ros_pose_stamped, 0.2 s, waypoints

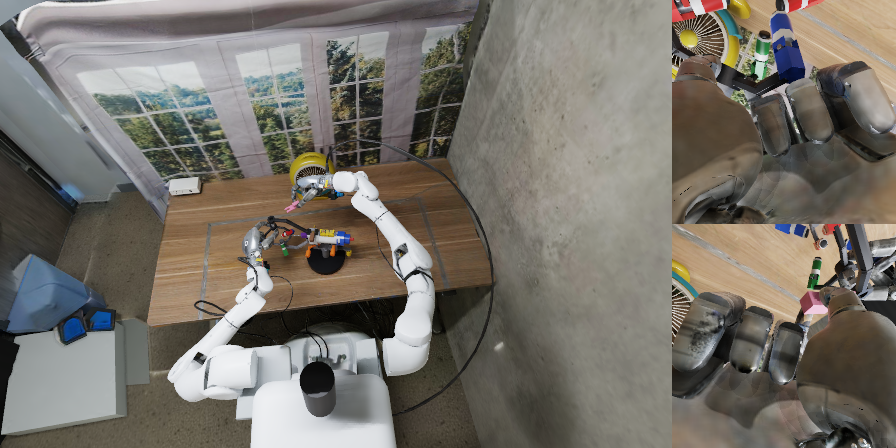R 645 76 299, -33 49 -81, -93 -33 18, 14, tips -33 -154 235, -33 -175 236, -11 -149 138, 8 -150 135, 27 -154 126. L 597 179 210, 66 -53 -54, 63 78 0, 26, tips -53 149 232, -52 184 233, -27 152 133, -6 155 129, 17 164 122. Camera -182 -35 1406, 55 -3 -84, -7 -100 -1
right_pose: {position: {x: 0.6455, y: 0.0760, z: 0.2989}, orientation: {x: -0.762, y: 0.570, z: 0.291, w: 0.102}}
right_gripper: {position: 0.0139}
right_thumb: {thumb_x: -0.0332, thumb_y: -0.1535, thumb_z: 0.2353}
right_index: {index_x: -0.0328, index_y: -0.1755, index_z: 0.2357}
right_middle: {middle_x: -0.0111, middle_y: -0.1487, middle_z: 0.1380}
right_ring: {ring_x: 0.0084, ring_y: -0.1498, ring_z: 0.1352}
right_little: {little_x: 0.0275, little_y: -0.1544, little_z: 0.1261}
left_pose: {position: {x: 0.5970, y: 0.1794, z: 0.2096}, orientation: {x: 0.292, y: 0.826, z: -0.161, w: 0.454}}
left_gripper: {position: 0.0260}
left_thumb: {thumb_x: -0.0528, thumb_y: 0.1494, thumb_z: 0.2322}
left_index: {index_x: -0.0517, index_y: 0.1842, index_z: 0.2325}
left_middle: {middle_x: -0.0265, middle_y: 0.1518, middle_z: 0.1332}
left_ring: {ring_x: -0.0057, ring_y: 0.1551, ring_z: 0.1290}
left_little: {little_x: 0.0167, little_y: 0.1637, little_z: 0.1219}

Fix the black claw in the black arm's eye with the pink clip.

right_pose: {position: {x: 0.6516, y: 0.0964, z: 0.2999}, orientation: {x: -0.782, y: 0.557, z: 0.270, w: 0.076}}
right_gripper: {position: 0.0000}
right_ring: {ring_x: 0.0084, ring_y: -0.1497, ring_z: 0.1353}
left_pose: {position: {x: 0.5968, y: 0.1796, z: 0.2091}, orientation: {x: 0.292, y: 0.826, z: -0.161, w: 0.455}}
left_gripper: {position: 0.0000}
left_thumb: {thumb_x: -0.0528, thumb_y: 0.1492, thumb_z: 0.2323}
left_ring: {ring_x: -0.0057, ring_y: 0.1552, ring_z: 0.1290}
